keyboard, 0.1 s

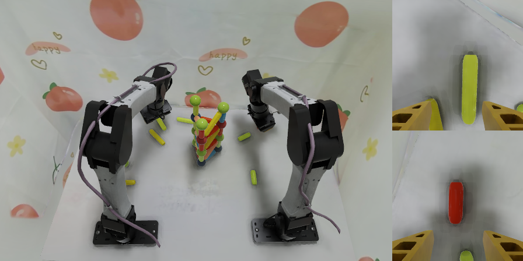R 242 764 509, 29 94 17, 37 5 -93, 43. L -171 764 537, -19 95 26, 84 2 53, 42. Camera 829, -1 85 52, 100 1 0

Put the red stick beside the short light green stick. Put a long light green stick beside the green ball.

R> r1 w1 L> a1
